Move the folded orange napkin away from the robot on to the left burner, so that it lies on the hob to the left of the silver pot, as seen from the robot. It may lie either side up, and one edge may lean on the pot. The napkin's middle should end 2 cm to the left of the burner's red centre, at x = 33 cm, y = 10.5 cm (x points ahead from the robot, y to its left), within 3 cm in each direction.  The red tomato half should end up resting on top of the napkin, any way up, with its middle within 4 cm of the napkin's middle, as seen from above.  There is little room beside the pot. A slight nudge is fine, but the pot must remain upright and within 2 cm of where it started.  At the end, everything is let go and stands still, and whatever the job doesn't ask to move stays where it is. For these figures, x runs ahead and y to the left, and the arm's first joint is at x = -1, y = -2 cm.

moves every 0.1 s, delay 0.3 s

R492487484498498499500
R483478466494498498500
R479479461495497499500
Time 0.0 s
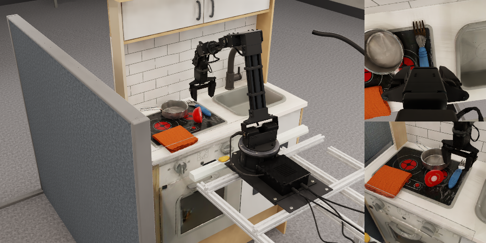C530 R519678594502600504411503455056

R477489462496495499500
R480494463495496499500
R480500463495496499500
R480504463495496499500
R480506462494496498500
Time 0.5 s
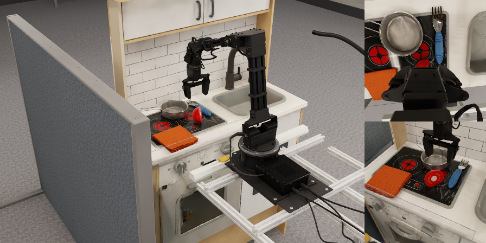C530 R513670581505600499413504451056

R482510462494497498500
R482514462494497498500
R483515466495497499500
R488511476496497499500
R492512481496498499500
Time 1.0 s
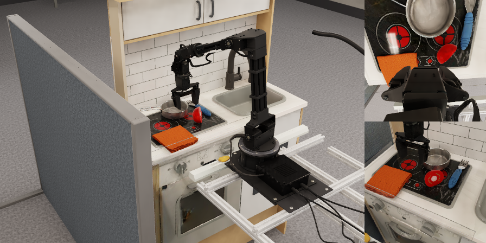C530 R505672565509599493415503447056

R492515482496499499500
R492515483497499499500
R493514485497499499500
R495513487497500499500
R496511489497500499500
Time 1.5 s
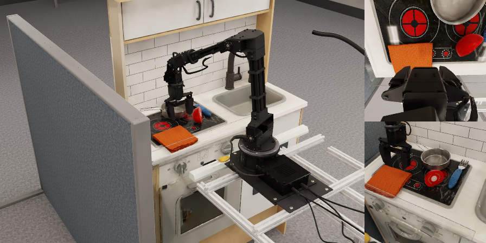C530 R500675555510599489417502444056

R497511490497500499500
R497511490497500499500
R497511490
R496510490
R498508492
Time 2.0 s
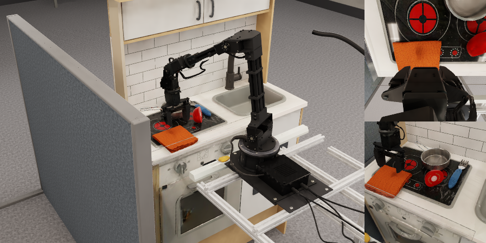C530 R499678552511599487418501442056

R499506494
R499506495
R499506495
R499506496
R500504497
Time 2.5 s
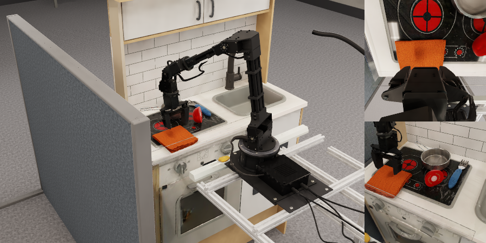C530 R498679550511598487419501442056

R500503498
hold
hold
hold
hold
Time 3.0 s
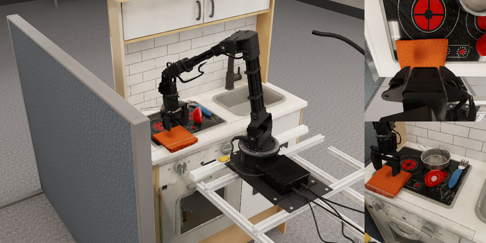C530 R497681549511598485418501442056

R501513500
R501527500
R502526499
R502520499
R499511502
R497510504
R490510513
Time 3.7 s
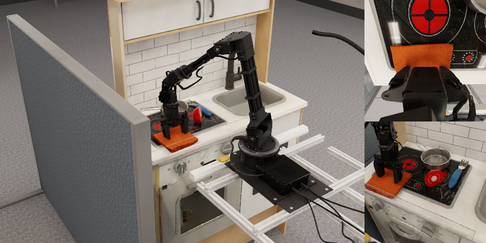C530 R497688549510598486418500443056

R482509521
R482510523498499497500
R483510524498499497500
R486510524498500498500
R489509521
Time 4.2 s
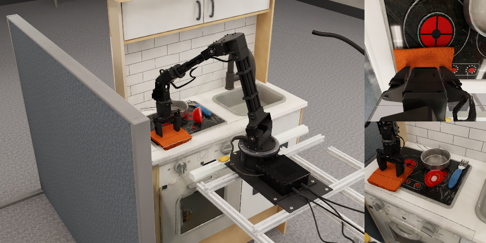C530 R490688554508599487418499443056

R493509518499500497500
R499509511499500497500
R499509509
R498508511
R499508510
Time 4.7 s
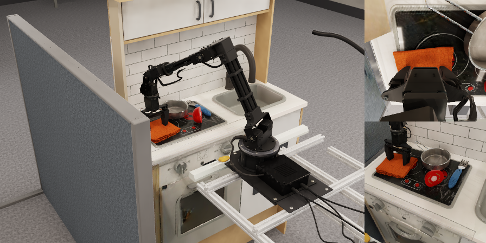C530 R481688562508599486418498443056

R501508509
R501508509
R501508509
R501508509
R502508508
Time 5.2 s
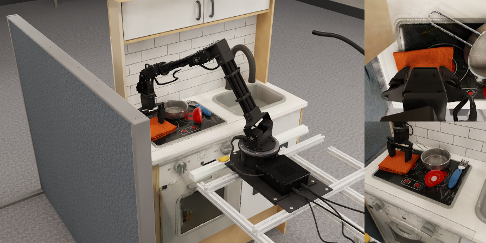C530 R478688565508599485418498443056

R503508506
R505508504
R506508504
R506508504
R506507504
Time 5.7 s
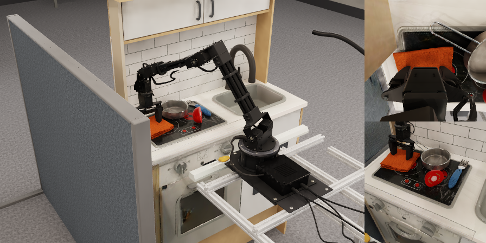C530 R476688567508599485418498443056

R506507504
R505506503
R504505502
R504504502
R504504502
R503504502
R503504502
R503504502
R503504502
R503504501
R503504501
R503503502
R503503501
R503503501
R503503501
R503503501
R501484502506500503500
R499464503513500508500
R504454499511508506495
R506445494506515505495
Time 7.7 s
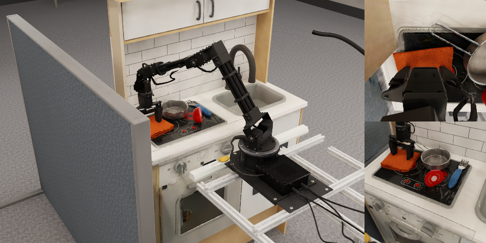C530 R476688567508599486418499442056

R513446497505516505500
R522452500505516504500
R528463505504517504500
R531471508504516504500
R523478506504511504500
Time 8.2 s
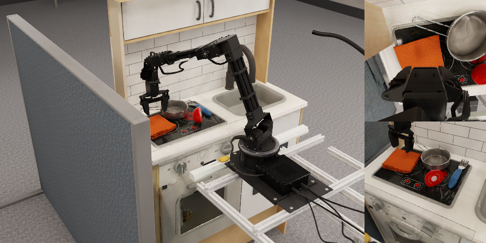C530 R482676568505600494409502458052

R523482508505512504500
R528485509504514503500
R522486508504511504500
R521489510505512504500
R522492509505512503500
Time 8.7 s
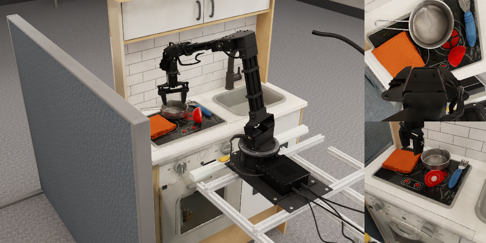C530 R497671571505600494402504480052

R521492508505511503500
R512489506505508504500
R507492503504506504500
R505496503504506503500
R505497503504506503500
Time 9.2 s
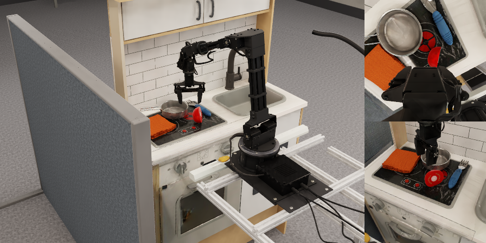C530 R509673575504600495400504499052

R504495502504505503500
R503494502504505503500
R502494502504504503500
R501494502504504502500
R501495501503504502500
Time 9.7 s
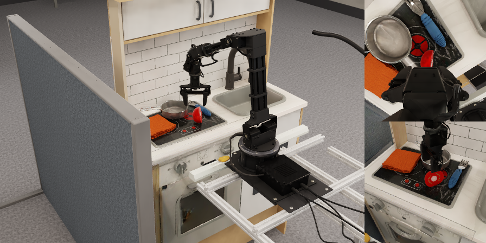C530 R513676576503600496400503507052

R500494502503503503500
R499492502504502503500
R497490501504501502500
R496489500503501502500
R496489500503501503500
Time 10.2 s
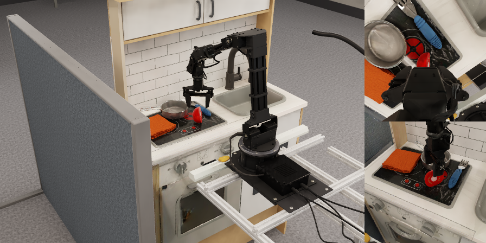C530 R515677577502600497401502512052

R496489500503500503500
R497492500
R498494500
R498496500
R498498500
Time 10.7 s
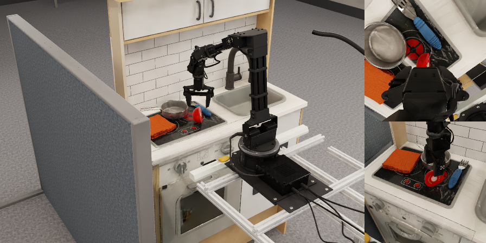C530 R515677577502600499401502513052

hold
hold
R500510500
R500520500
R501527499
R501529498
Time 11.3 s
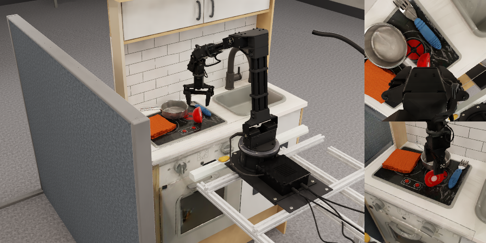C530 R515676578500600500401500513052

R502525498
R502518498
R501510498499500499492
R501506499499500499492
R500505499499500499484
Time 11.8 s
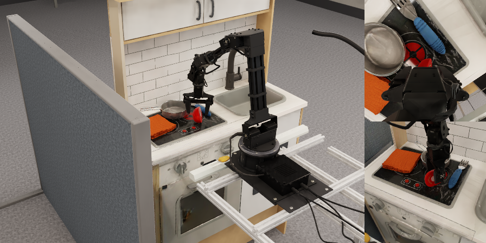C530 R514684578499600502401499513052

R500504499499500500484
R500504499499500500484
R500504499499500499484
R500503499499500499484
R501503499499500500485
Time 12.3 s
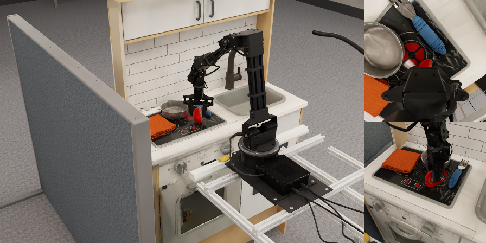C530 R515686578500600502401499513030

R501502499499500500485
R501501500500500500492
R500501500500500500492
R500487500500500500492
R500472499
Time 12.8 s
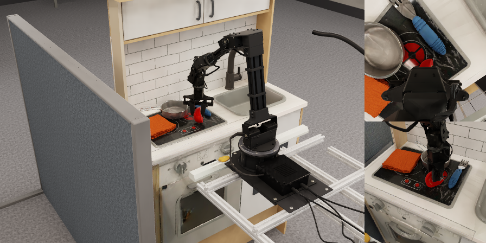C530 R515686578500600502401499513024

R499462501
R498457503
R498470503503500502490
R498486502
R500493501
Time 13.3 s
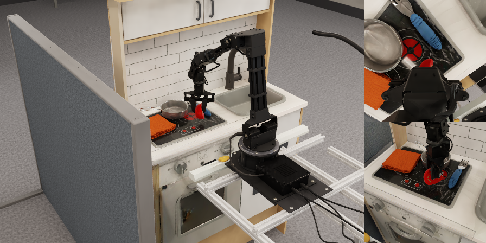C530 R515680577502600498401502514024

R500493501
R500493501
R499493500
R499494500
R500496501
hold
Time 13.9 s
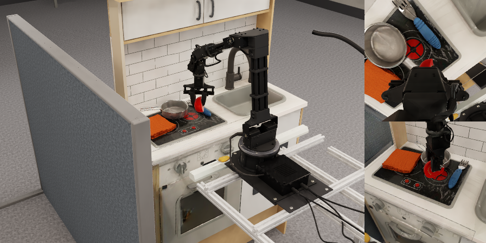C530 R515675577501600500401501514024

hold
hold
R486499495
R471498491
R464498488
R462500485499497499490
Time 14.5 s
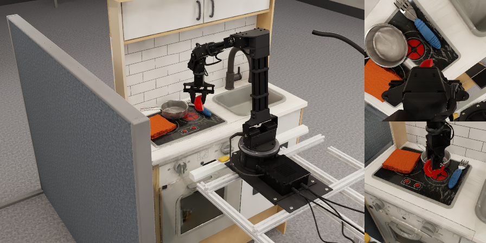C530 R515674578500600501401500515024

R463502485499498499490
R464503486
R464504485499497499490
R463506485499497499490
R465507486498498498490
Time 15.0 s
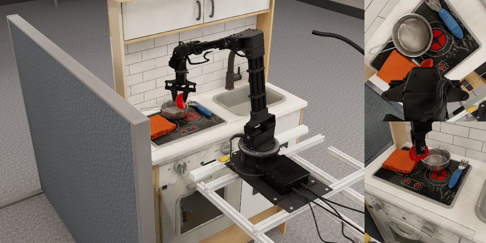C530 R498670573498600503401497516024

R473516488
R481524491
R486525492
R490518495
R494516497
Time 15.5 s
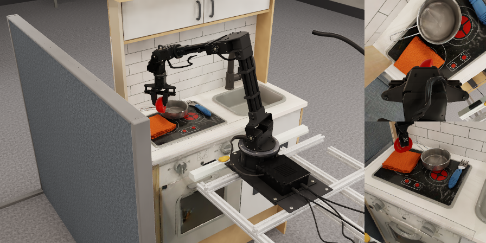C530 R484672568500600501401500515024

R496515499
R498515499
R499515498
R499513498
R499513498
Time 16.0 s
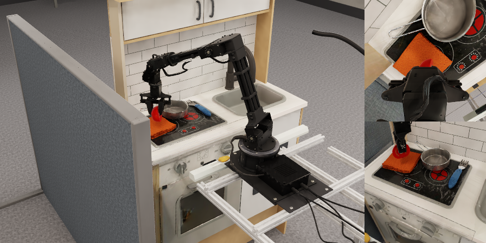C530 R481679567500600501401500514024

R499513498
R500514497
R500511497
R500508497
R500506498
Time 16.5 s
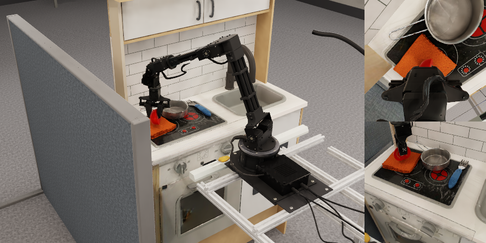C530 R480682567499600501401499514024

R500507497
R500504498
R500503499
hold
hold
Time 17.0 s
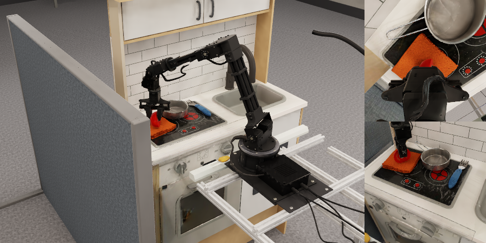C530 R480684567500600501401500514024

R500501500500500500533
R501501499500500500533
R501500499500500500523
R499499500500500500506
hold
hold
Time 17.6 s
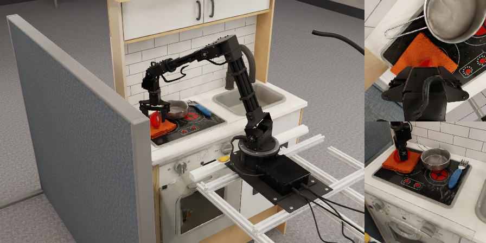C530 R480685566500600501401500514052

hold
R500474500
R500451500
R510444493
R518442486502500503500
R513464490502500503500
R504486496
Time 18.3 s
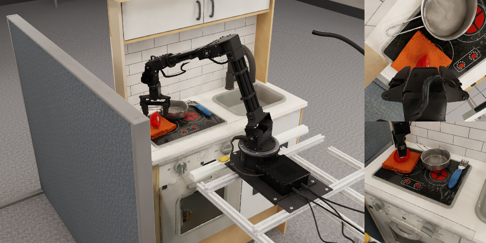C530 R481676565503600499401503514055

R502497498
R502499499
R501498500
hold
hold
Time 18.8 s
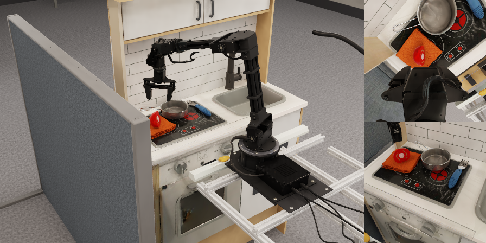C530 R484663563498600502401498514055

hold
hold
hold
hold
hold
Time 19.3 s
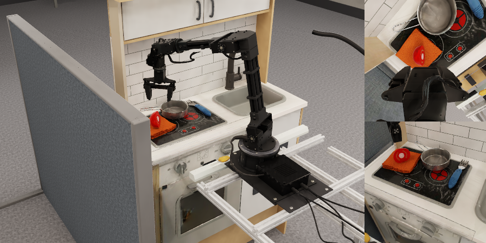C530 R484663563498600502401498514055

hold
hold
hold
hold
hold
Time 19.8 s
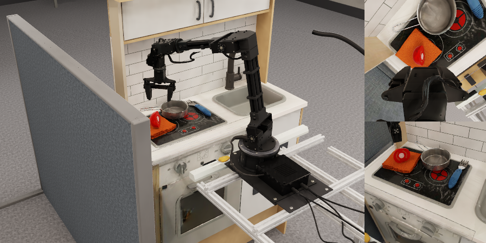C530 R484663563498600502401498514055

done
